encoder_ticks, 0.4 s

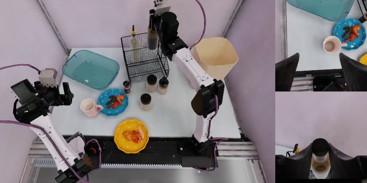R joints 27 110 113 2 14 -4, 541 -75 436, 97 23 10, 23 -97 3, 31. L joints 38 47 72 -70 33 28, 186 354 290, 81 -7 -58, -8 -100 1, 86. Camera -198 -23 943, 52 4 -86, 1 -100 -4
2360,3297,3337,2069,2208,2004,31,2479,2584,2865,1250,2420,2363,86

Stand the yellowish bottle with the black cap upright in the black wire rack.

2340,3398,3468,2066,2181,2015,0,2479,2584,2865,1250,2420,2363,86
